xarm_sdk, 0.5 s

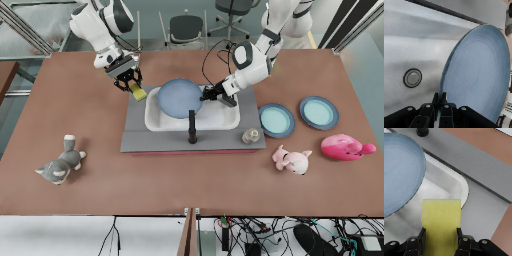R 387 -271 292, 36 28 -89, 62 -79 0, 44. L 396 67 222, 1 -72 -69, 3 -69 72, 8. Camera 826 24 937, -34 -2 -94, 0 100 -2
right.set_servo_cartesian([387.4, -270.6, 291.9, 180.0, -27.3, 38.2])
right.set_gripper_position(423)
left.set_servo_cartesian([395.9, 67.0, 222.0, 133.8, 0.7, 1.6])
left.set_gripper_position(77)

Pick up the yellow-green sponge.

right.set_servo_cartesian([395.7, -203.0, 313.8, 181.5, -26.2, 55.4])
right.set_gripper_position(44)
left.set_servo_cartesian([395.4, 67.5, 223.3, 133.9, 0.5, 1.8])
left.set_gripper_position(0)
